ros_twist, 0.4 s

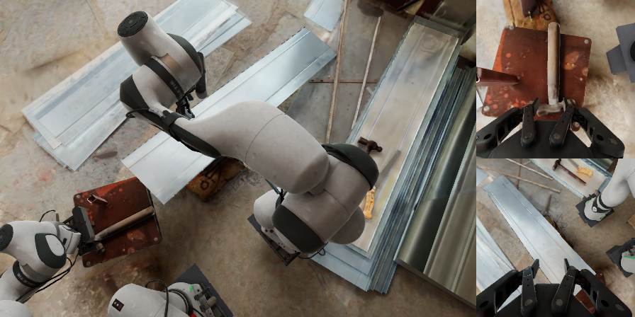R 416 -184 562, -9 -15 -99, -83 56 -1, 60. L 386 341 247, -6 -21 -98, -98 21 2, 59. Camera -17 -17 1343, 25 -21 -94, -64 -77 0

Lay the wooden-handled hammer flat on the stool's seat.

right_twist: {linear: {x: 0.000, y: 0.000, z: 0.000}, angular: {x: 0.00, y: 0.00, z: 0.00}}
right_gripper: {position: 0.060}
left_twist: {linear: {x: 0.013, y: 0.081, z: 0.234}, angular: {x: 0.00, y: -0.01, z: 0.01}}
left_gripper: {position: 0.089}
